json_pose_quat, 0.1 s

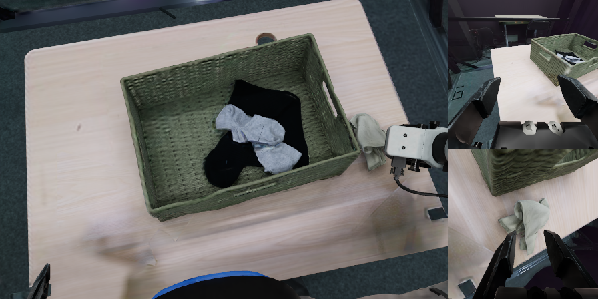R 264 -356 81, 45 26 -85, 87 -32 37, 37. L 167 279 181, 89 -38 -24, -37 -93 6, 82. Camera 83 -2 734, 33 -7 -94, -20 -98 0
{"right": {"position": [0.264, -0.356, 0.081], "rotation": [0.034, 0.764, 0.584, 0.271], "gripper": 0.037}, "left": {"position": [0.167, 0.279, 0.181], "rotation": [0.139, 0.777, -0.134, 0.599], "gripper": 0.082}}

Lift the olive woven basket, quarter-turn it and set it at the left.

{"right": {"position": [0.258, -0.363, 0.122], "rotation": [0.018, 0.785, 0.568, 0.246], "gripper": 0.042}}
